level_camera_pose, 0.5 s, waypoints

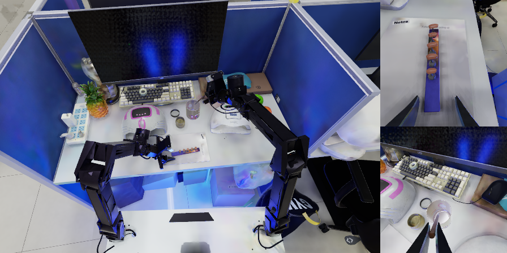R 81 658 639, -58 49 65, 78 13 61, 6. L -80 866 432, 79 60 14, 19 -1 -98, 41. Camera 886, 0 82 57, 100 0 0
R520665410442549565578513561006 L480717358579560514519499402041

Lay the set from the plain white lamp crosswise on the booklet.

R519672412442548566579512561000 L477710356579560513518498402042
